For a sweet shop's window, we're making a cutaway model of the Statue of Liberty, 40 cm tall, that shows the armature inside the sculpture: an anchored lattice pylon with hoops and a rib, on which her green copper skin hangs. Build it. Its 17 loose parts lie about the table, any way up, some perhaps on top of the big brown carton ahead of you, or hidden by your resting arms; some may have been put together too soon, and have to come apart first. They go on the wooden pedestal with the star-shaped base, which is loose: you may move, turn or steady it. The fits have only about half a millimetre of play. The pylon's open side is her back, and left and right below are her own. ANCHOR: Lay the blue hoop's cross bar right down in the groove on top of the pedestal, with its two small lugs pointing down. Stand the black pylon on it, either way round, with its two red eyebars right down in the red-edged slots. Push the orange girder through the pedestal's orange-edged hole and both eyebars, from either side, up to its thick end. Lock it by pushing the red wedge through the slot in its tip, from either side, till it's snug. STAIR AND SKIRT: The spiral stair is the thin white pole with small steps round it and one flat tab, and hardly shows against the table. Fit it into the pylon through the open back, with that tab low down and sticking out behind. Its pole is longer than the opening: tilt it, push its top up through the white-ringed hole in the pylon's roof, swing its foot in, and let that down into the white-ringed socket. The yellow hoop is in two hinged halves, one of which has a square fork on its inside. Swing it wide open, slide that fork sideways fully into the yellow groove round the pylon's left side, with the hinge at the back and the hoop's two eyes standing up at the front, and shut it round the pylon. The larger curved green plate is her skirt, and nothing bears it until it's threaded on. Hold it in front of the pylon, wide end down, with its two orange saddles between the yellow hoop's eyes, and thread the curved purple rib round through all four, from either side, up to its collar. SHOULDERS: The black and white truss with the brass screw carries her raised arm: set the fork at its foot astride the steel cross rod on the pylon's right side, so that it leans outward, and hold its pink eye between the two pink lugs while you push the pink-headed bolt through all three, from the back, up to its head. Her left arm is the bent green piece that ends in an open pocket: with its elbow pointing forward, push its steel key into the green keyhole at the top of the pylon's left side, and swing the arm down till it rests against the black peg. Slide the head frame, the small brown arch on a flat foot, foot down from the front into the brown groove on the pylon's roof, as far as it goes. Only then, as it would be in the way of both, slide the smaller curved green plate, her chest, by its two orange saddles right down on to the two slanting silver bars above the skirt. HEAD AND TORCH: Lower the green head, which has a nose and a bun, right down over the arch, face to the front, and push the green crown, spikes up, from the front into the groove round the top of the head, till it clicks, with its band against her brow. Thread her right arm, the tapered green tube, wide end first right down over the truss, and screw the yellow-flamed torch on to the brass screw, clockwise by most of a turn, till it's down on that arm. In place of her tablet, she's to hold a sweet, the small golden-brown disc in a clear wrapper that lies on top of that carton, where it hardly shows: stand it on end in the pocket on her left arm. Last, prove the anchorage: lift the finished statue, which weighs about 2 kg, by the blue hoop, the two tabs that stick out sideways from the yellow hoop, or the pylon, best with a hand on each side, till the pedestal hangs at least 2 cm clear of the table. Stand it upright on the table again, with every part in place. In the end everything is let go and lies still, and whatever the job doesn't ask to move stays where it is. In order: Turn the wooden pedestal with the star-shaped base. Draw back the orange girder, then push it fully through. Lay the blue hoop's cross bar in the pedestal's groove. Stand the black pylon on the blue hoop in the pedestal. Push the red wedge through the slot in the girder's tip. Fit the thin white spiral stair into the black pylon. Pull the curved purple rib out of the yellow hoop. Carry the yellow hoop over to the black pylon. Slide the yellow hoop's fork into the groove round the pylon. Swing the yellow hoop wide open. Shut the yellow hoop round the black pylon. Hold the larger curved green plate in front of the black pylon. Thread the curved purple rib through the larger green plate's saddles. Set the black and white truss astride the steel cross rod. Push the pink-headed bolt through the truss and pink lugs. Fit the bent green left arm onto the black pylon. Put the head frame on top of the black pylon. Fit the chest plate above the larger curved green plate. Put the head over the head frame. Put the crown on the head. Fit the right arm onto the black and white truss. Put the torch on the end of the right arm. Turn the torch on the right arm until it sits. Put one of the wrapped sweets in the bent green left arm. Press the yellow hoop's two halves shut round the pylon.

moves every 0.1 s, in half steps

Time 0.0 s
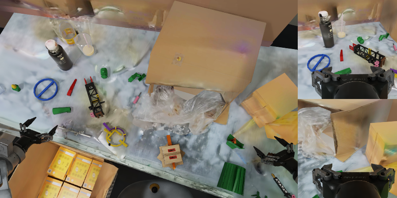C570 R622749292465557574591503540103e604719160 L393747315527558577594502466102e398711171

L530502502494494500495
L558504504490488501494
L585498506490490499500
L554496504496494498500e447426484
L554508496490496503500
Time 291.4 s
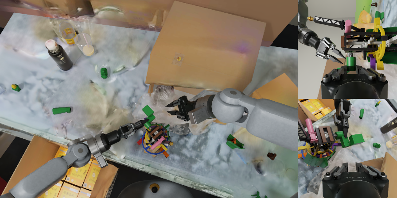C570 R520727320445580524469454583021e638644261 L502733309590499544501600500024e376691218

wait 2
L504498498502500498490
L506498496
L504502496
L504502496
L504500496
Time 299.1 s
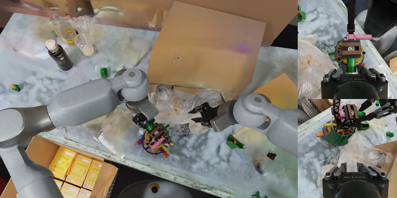C570 R545730312458588521457460581027e647645244 L502736304518597483424502435032e407654281

R567508479499494488500 L496500502
R567510479501496490500 L492472505
R567512479501496490500 L491442509500500498500e495438486
R565512477499496488500 L489428517e495422482
R565514479499496488500 L481458511496490494500
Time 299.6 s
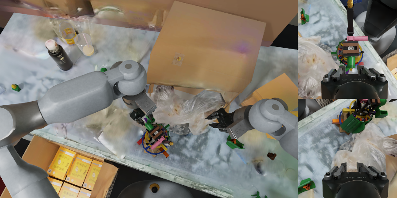C570 R563733307467592519450465579027e651650232 L500726305520596482424503435032e407642278

R565516479501496488500 L482484497487484491500
R565516479501496490500 L482494495485482489500e470488474
R563516479499496490500 L487496493487482487500e474482474
R565518481499496488500 L484500497489482489500
R565520481501496488500 L483502491487484489500
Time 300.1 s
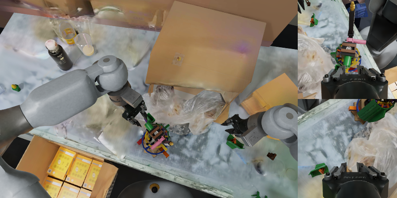C570 R580738302476595518443471577027e654656220 L497724303533591475436502423032e399641272

R565520481501496490500 L487500491487484487500
R563522477499496490500 L487500491487484487500e474500476
R563522479499496490500 L489500493487484487500e478494475
R565524481499496488500 L486502495487484489500
R567526479499498488500 L485502493485482489500
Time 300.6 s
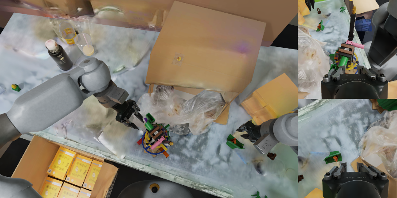C570 R597744297486597518437477574027e654663208 L494724301548583470448499415032e392643266

R563526477499498490500 L487502491485482489500
R563526479499496490500 L485502491487484487500
R565528479499496488500 L485502491487484487500
R565528479499498488500 L487502491485484489500e480504473
R563530477499496490500 L487508491485484489500e482502475
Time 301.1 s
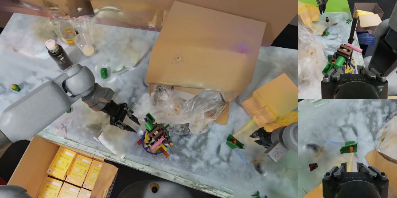C570 R613750292495598518432484571027e652668198 L491724298561572468461493408032e386647259

R563532479499496490500 L486512495487482489500
R563532479499498490500 L485514493487482487500
R561532480499498490500 L487522489487484487500
R561534478499498490500 L485530489485484487500
R561536478499496490500e494492474 L487532489485484489500
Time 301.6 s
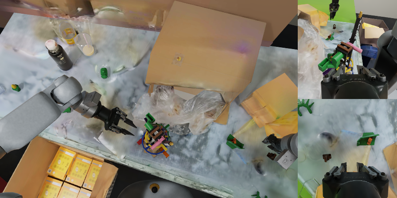C570 R629758288504598518428490568027e650671190 L488728296574561470474485405032e381652252

R561536478499496490500e496488478 L485538491485482489500
R563536477497496488500 L485542491485484487500
R557534478497498490500 L485544491487486489500
R535524485 L490528497492490495500
R529518488500500496500 L496510498496496498500
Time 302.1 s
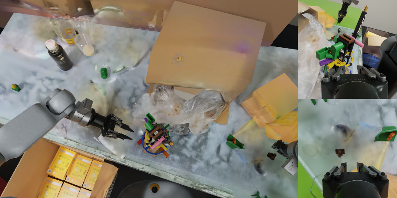C570 R642765284511598518425496567027e649670185 L486736295582551474483477404032e379657248

R529518490500498494500
R527518486500498494500
R523514490
R517512491e502482502
R516510493498500496500e504478506
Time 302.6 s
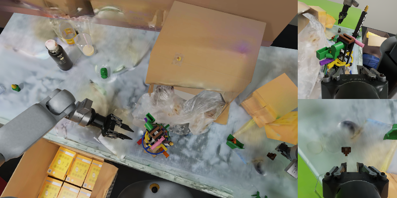C570 R648769282514597518425499566027e649669184 L486736295582551474483477404032e379657248

R516508495
R510506497
R510508495500498498500
R510508495
R510508493
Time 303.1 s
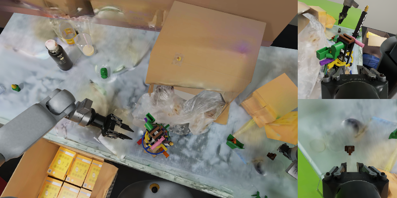C570 R651770281516597518424500565027e649667184 L486736295582551474483477404032e379657248

R508504497e502482504
R504502498e504482506
hold
hold
hold
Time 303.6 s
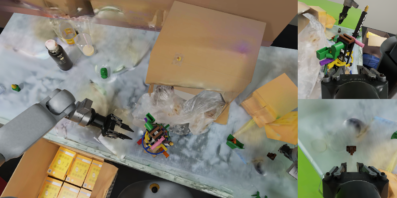C570 R652771281516597518424501565027e649665185 L486736295582551474483477404032e379657248

hold
R494526496
R491548493
R493550484498498498500
R499540492
R500534496
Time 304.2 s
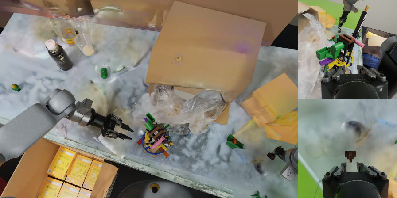C570 R650780280516597519424500565027e651664189 L486736295582551474483477404032e379657248

R504528498
R504522498
R504518500
R504516500
R504514500
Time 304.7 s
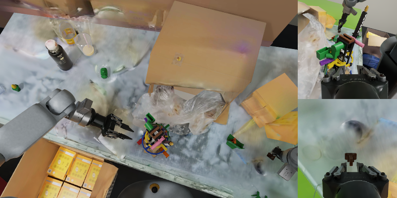C570 R650785281516597518424501565027e652663193 L486736295582551474483477404032e379657248

R504512500
R504512500
R504512500
R504510500
R504506500500500500473
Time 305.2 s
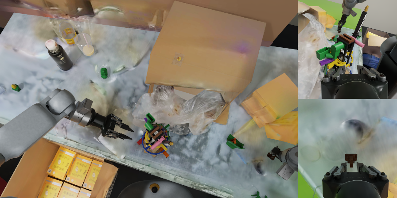C570 R651787281516597518424501565023e652663195 L486736295582551474483477404032e379657248

R502502500500500500473
R502500498500500498482
R502500498500500498482
R500502498500500500482
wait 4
R498478498
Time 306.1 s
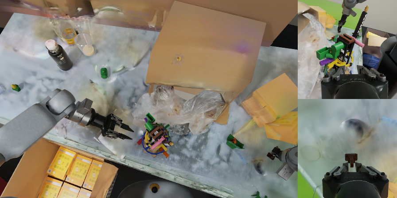C570 R651787281517597518424501565019e652663194 L486736295582551474483477404032e379657248

R496456498
R471442510504492502490
R449440518506486502490
R437450519506482504490
R431460521506480504490
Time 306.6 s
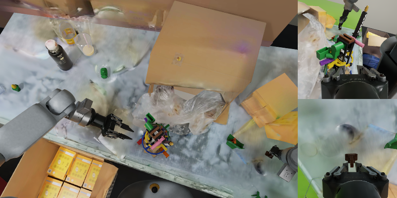C570 R642775282514597522418499557019e650665187 L486736295582551474483477404032e379657248

R433466519506480504490
R431466519504480504490
R431468519504480502490
R427468519506480502490
R451478514504486502490
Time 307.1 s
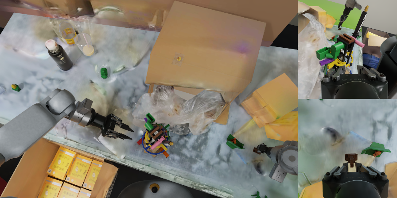C570 R625768286507596527410495543019e650665187 L486736295582551474483477404032e379657248

R453478513504484502490
R443472516504482502490e507488520
R429468519504480502490e508486528
R451480512502486502490
R453480511502484502490
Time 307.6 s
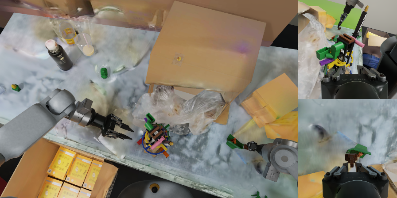C570 R613763289502595530405493530019e651663192 L486736295582551474483477404032e379657248

R441474514502482502490
R429468517504478502490
R453478513502484500490
R453478513502486500490
R441472516502482500490
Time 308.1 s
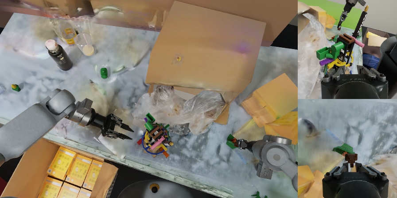C570 R599758292497595531402491516019e653662199 L486736295582551474483477404032e379657248

R429468517504478500490
R453478513502484500490
R453478511502486500490
R443472516502482500490
R429468517502478500490
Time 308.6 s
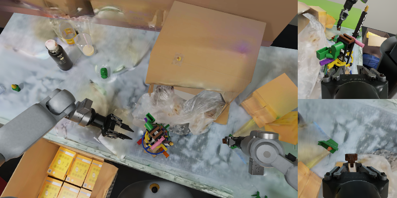C570 R585752295492595531400491501019e654660211 L486736295582551474483477404032e379657248

R455478513502484500490
R455478513502484500490
R443474514502482498490
R433468519502478498490
R453478513502486500490
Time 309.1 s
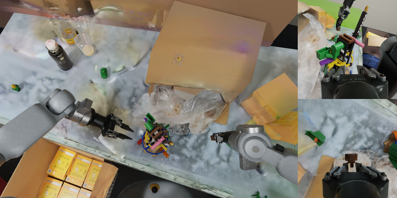C570 R571746298488595530401492486019e653657227 L486736295582551474483477404032e379657248

R457478515502486498490
R443474514500482496490
R433468521502478496490
R457476515504486498490
R457478515502486498490
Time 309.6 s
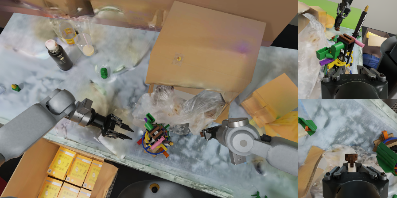C570 R558741300486595528404493472019e648652242 L486736295582551474483477404032e379657248

R443474514500482498490
R433468521502478496490
R457478515502486496490e469464550
R457478515502486496490e465458549
R445474516500482496490
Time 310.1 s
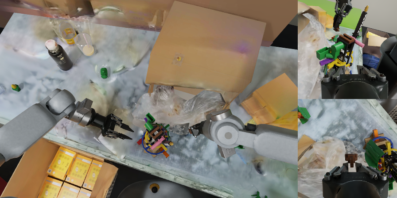C570 R545736303484596525409496458019e640644258 L486736295582551474483477404032e379657248

R435468519500478496490
R457478515502486498490
R455478515502488496490
R443474514500482494490e439448548
R435468519500480496490e435442547
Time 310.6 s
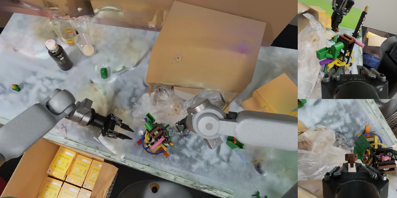C570 R531730306484596521417498445019e628636270 L486736295582551474483477404032e379657248

R459478515500488496490
R466486504502492496490
R466488496502492498490
R466488496500494500490
R474490498500496500490e469464508
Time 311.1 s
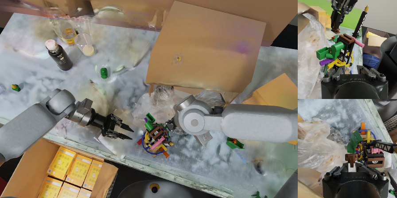C570 R522727306484597519421499439019e619630276 L486736295582551474483477404032e379657248

R478490498502496498490e468460504
R486492499
R488494499500496500490
R490494501
R488494501e480474499
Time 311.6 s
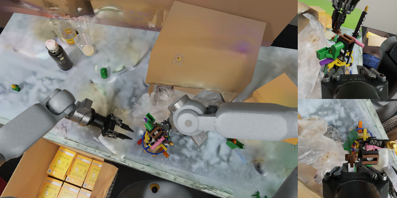C570 R518726305484597519422499437019e614625277 L486736295582551474483477404032e379657248

R488496499502498498490e476468500
R492494501
R494496500
R498498502
R498498502
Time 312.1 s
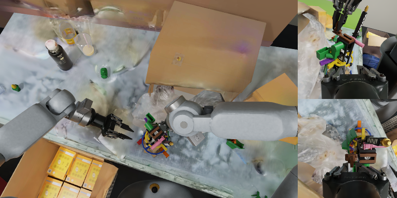C570 R516726305485597519423500437019e611621278 L486736295582551474483477404032e379657248

R498498500
R500498500
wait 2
R498498498
R496498496
R494498494
R494498494
R494498496e486478495
R494498496e485474493
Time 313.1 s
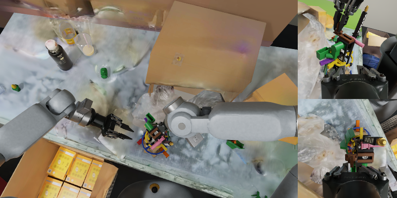C570 R515726304484597520423500437019e609619278 L486736295582551474483477404032e379657248

R498498498
R498498496
R496498494
R496500494
R496500496e488482495
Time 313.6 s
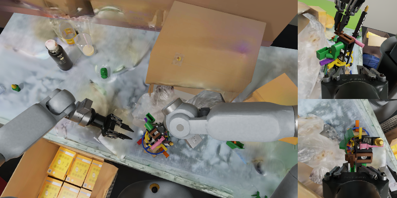C570 R514726303484597520422500437019e607617278 L486736295582551474483477404032e379657248

R496498496e485478493
R496498494
R493500492
R494500494
R494498494
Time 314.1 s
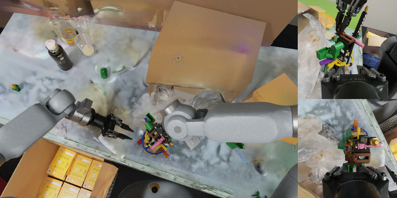C570 R513726302485597520422500437019e605614277 L486736295582551474483477404032e379657248

R491498493
R494498494e488482495
R494498494e486480495
R496498494
R496500494
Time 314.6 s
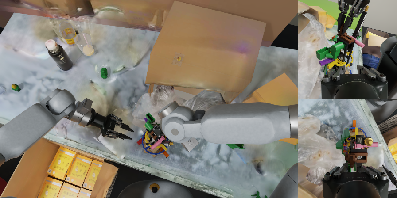C570 R511726301485597520422501437019e602612277 L486736295582551474483477404032e379657248

R494500494
R491498493
R493498492
R494498494
R491498493e486484495
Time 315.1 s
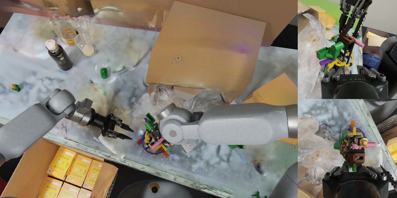C570 R510726300484597520422500437019e600611277 L486736295582551474483477404032e379657248

R494498494e486484495
R496498496
R494500494
R494500494
R494498494
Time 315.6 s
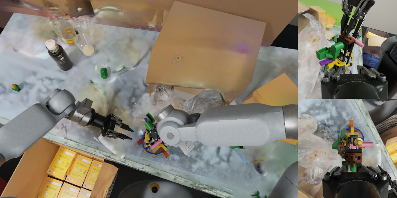C570 R508726299485597520422500437019e598609277 L486736295582551474483477404032e379657248

R491498493
R494498494
R496498496
R498498496
R496498494
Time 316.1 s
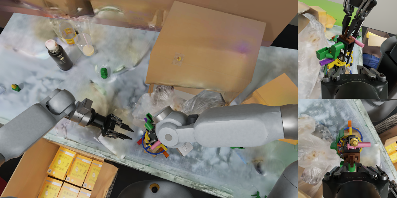C570 R507726298485597520422500437019e597609277 L486736295582551474483477404032e379657248

R496498494
R498500496
R498500498
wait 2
R498498498500500500507
hold
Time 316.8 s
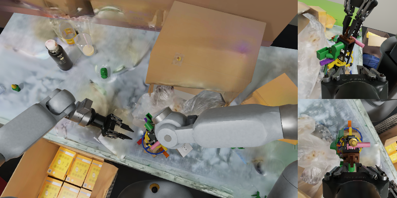C570 R507726297485597520422501437019e596609277 L486736295582551474483477404032e379657248

hold
hold
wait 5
R500500500500500500514
R500500500500500500511
R500500500500500500507
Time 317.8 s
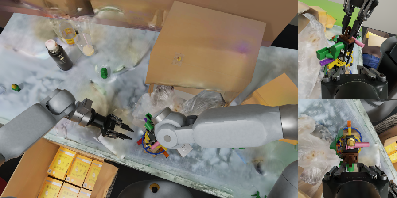C570 R507725297485597520422501437029e596608277 L486736295582551474483477404032e378657248

hold
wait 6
L495488510516504503500
R500498500 L492474523532506506500
L494462528538508503500
L496462524536510503500
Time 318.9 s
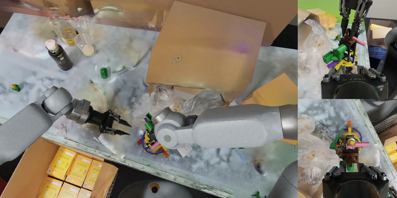C570 R507725297485597520422501437029e596608277 L484732299579559482479497402032e377655244

L494466525534510506500
L494464527536510505500
L494464525536510505500
L494464525536510505500
R506472494 L498468522532508504500
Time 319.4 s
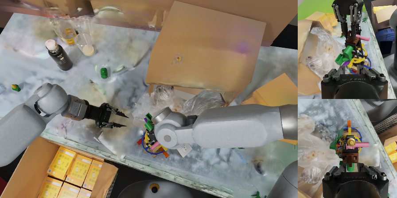C570 R507724297485597519422500437029e597608276 L481724306574567496471527408032e374653238

R511442487 L497472518526506502500
R511428489 L497476514524506502500
R532442494500496496500 L495476516524506504500
R554456498495494492500 L495474518526508504500
R554464502496496494500 L497474518524508502500
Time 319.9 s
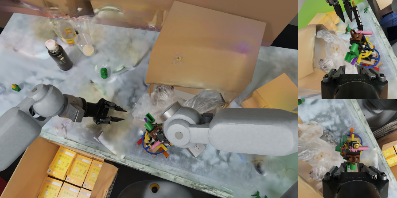C570 R515711294488598516425501434029e603601265 L479718311572569507464546419032e373653233

R561478506493496492493 L497476516522506502500
R569488505491494491493 L495476516524506504500
R571494509491496491495 L497476516524506504500
R583500514493496486500 L497476516524506502500
R601508517493496482500e361396382 L497476516526506502500
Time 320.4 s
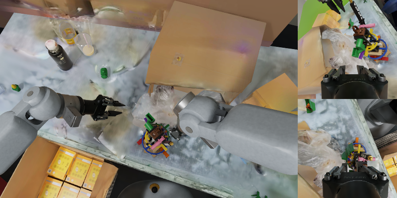C570 R529710293493599508430500429023e594584246 L477713316570569519459561432032e372653229

R607510516493496480500e407446426 L495476516524506504500
R589520512495498484500 L497474514524508504500
R571530507493496488500 L497474518524508502500
R564536499489496491500e498508524 L495476516524506502500
R562540502491496491500 L495476516524506504500
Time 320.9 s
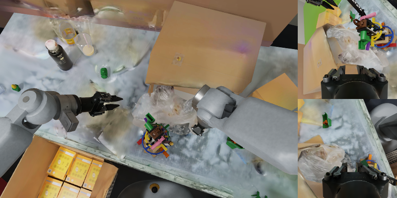C570 R549716296505600501434504425023e584579242 L476708321569566529453572449032e371655224

R560544504491494491500 L497474516524506504500
R558546500491494493500 L497474516524506502500
R556548500491496493500e482512535 L497476514524506502500
R552552500491496493500e469510536 L495478516524506504500
R556550502493496490500 L497476516524506504500
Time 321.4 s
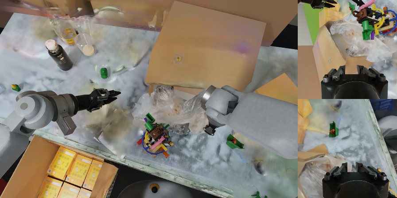C570 R564728296512599496438504421023e583583251 L474702326569561540448579469032e370656220

R552554500491496493500 L497476516524506502500
R550558500491496493500 L497476514524508502500
R546558501494496494500e487528549 L495476514522506504500
R546558501494496494500e485530549 L495478516522506504500
R548560499493496492500 L497476516524508504500
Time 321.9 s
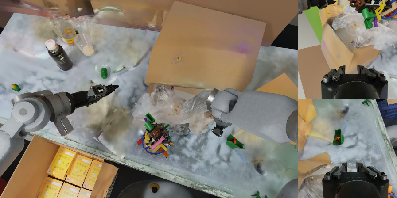C570 R576742297518598491442503419023e582590263 L473696330569553549443582491032e370657217

R544562499493496492500 L495478516524506502500
R542562499493496492500 L493480517524506502500
R542562501494496494500 L495482514522506504500
R542562501494496494500 L495480514522506504500
R538558499496498494500 L495482514520506503500
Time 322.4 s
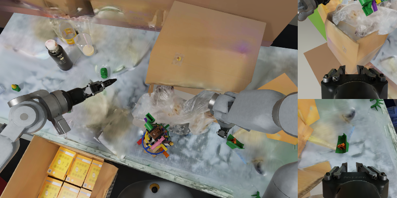C570 R586757297524596487445502416023e583601275 L471690335570544556441580512032e370658215

R532550500496498494500 L495486512518504503500
R528542500496498496500 L495490510514502501500
R522534502498498496500e514532523 L497492508510502501500
R518528501 L496494506508502501500
R512520499498498498500 L496496506506502502500
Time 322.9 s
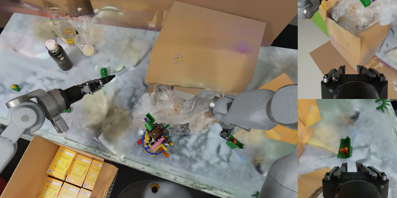C570 R591765297528595485446502416023e584608281 L470687337571539558440577523032e370658214

R506510500 L497496508510502501500
R504504500 L497492508512502501500
L496494506510502501500
L495494508508502501500
L495496508508502501500
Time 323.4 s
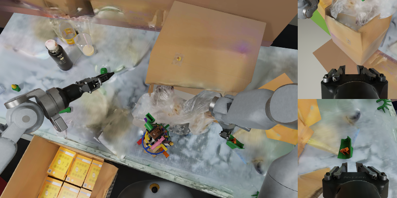C570 R592766298528595485447502415023e584609282 L469685339572534560439573531032e370659214

L497494508508502501500
L498496506508502501500
L498498504
hold
hold
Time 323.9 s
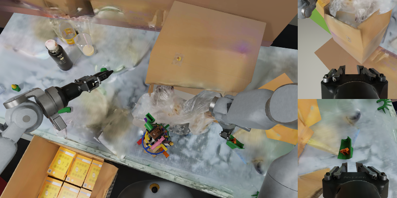C570 R592766297528595484447502415023e584610283 L469684340572532561439571535032e370659214

hold
R515520491
R529536482
R530536478
R519530483
R513528489
